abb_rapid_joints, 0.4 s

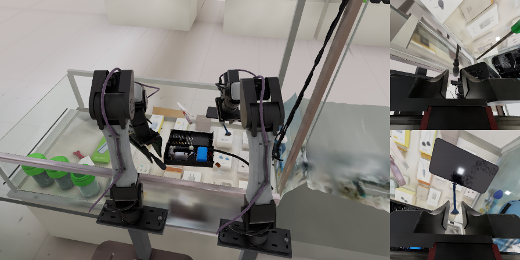R joints 15 119 83 -22 -3 -5, 463 -57 34, 50 18 -85, 35 -94 1, 32. L joints 12 103 59 -56 9 -38, 232 186 25, -14 -20 -97, 77 -63 2, 36. Camera -370 -74 774, 71 13 -69, 18 -98 0
T_ROB_R: MoveAbsJ [15.1,118.9,83.0,-22.1,-2.5,-4.5], vmax, fine, tool0;
T_ROB_R: g_MoveTo 31.7;
T_ROB_L: MoveAbsJ [11.8,102.9,59.0,-56.4,9.3,-37.9], vmax, fine, tool0;
T_ROB_L: g_MoveTo 35.5;

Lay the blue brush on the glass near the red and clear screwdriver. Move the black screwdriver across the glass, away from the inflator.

T_ROB_R: MoveAbsJ [15.3,121.7,83.1,-21.9,-2.4,-4.9], vmax, fine, tool0;
T_ROB_R: g_MoveTo 33.0;
T_ROB_L: MoveAbsJ [11.8,105.0,59.0,-55.7,9.2,-37.9], vmax, fine, tool0;
T_ROB_L: g_MoveTo 34.1;
